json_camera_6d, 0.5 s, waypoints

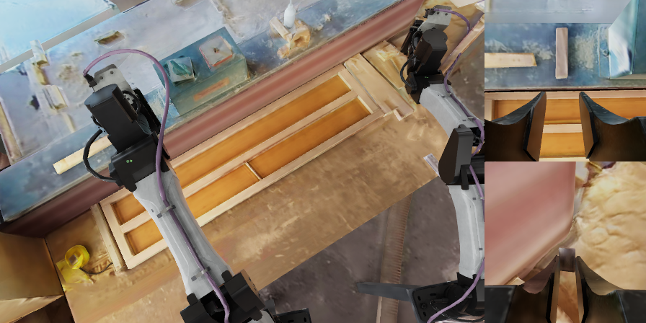R 528 -394 976, 26 -87 42, 96 22 -15, 17. L -230 -85 706, -36 -46 81, 86 -49 10, 38. Camera 899, -8 -33 -94
{"right": {"position": [0.528, -0.394, 0.976], "rotation": [-0.038, -0.443, -0.896, 0.964, 0.220, -0.150], "gripper": 0.017}, "left": {"position": [-0.230, -0.085, 0.706], "rotation": [-0.351, -0.736, -0.579, 0.864, -0.493, 0.102], "gripper": 0.038}}

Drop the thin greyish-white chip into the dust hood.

{"right": {"position": [0.529, -0.396, 0.979], "rotation": [-0.056, -0.432, -0.900, 0.969, 0.195, -0.154], "gripper": 0.000}, "left": {"position": [-0.230, -0.085, 0.706], "rotation": [-0.351, -0.736, -0.579, 0.864, -0.492, 0.102], "gripper": 0.039}}
